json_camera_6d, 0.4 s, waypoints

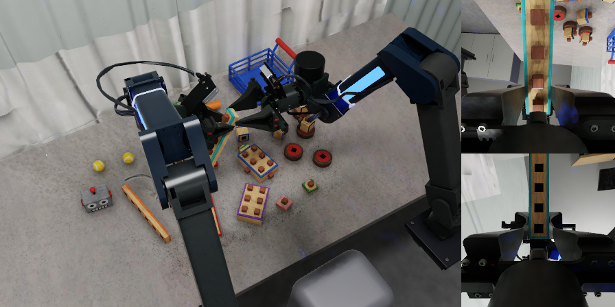R 12 -82 993, -92 33 -21, 39 67 -63, 45. L -10 -65 995, 83 4 55, -39 -67 64, 31. Camera 1037, -1 -59 -81
{"right": {"position": [0.012, -0.082, 0.993], "rotation": [0.068, 0.666, 0.743, 0.390, 0.668, -0.634], "gripper": 0.045}, "left": {"position": [-0.010, -0.065, 0.995], "rotation": [-0.392, 0.744, 0.541, -0.389, -0.667, 0.636], "gripper": 0.031}}

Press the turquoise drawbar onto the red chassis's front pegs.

{"right": {"position": [0.053, -0.086, 0.971], "rotation": [0.068, 0.666, 0.743, 0.391, 0.667, -0.634], "gripper": 0.045}, "left": {"position": [-0.010, -0.065, 0.995], "rotation": [-0.392, 0.744, 0.541, -0.389, -0.667, 0.635], "gripper": 0.000}}
